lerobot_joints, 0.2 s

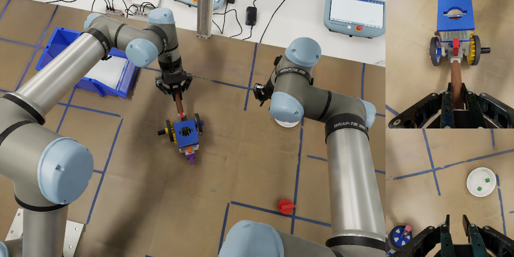R joints 84 -65 87 -112 -90 7, 653 -300 162, -1 0 -100, -22 -98 0, 30. L joints -102 -138 -58 -94 75 146, 642 22 99, -38 -20 -90, -42 91 -3, 23. Camera 256 -122 972, 30 7 -95, 22 -98 0
{"right_j1.pos": 84.3, "right_j2.pos": -65.2, "right_j3.pos": 86.8, "right_j4.pos": -112.1, "right_j5.pos": -89.7, "right_j6.pos": 7.1, "right_grip.pos": 34, "left_j1.pos": -102.4, "left_j2.pos": -137.8, "left_j3.pos": -57.5, "left_j4.pos": -94.5, "left_j5.pos": 74.5, "left_j6.pos": 145.8, "left_grip.pos": 26}

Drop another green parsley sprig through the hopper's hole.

{"right_j1.pos": 75.7, "right_j2.pos": -61.4, "right_j3.pos": 84.1, "right_j4.pos": -113.2, "right_j5.pos": -89.6, "right_j6.pos": 14.9, "right_grip.pos": 34, "left_j1.pos": -102.4, "left_j2.pos": -137.8, "left_j3.pos": -57.5, "left_j4.pos": -94.5, "left_j5.pos": 74.5, "left_j6.pos": 145.8, "left_grip.pos": 0}
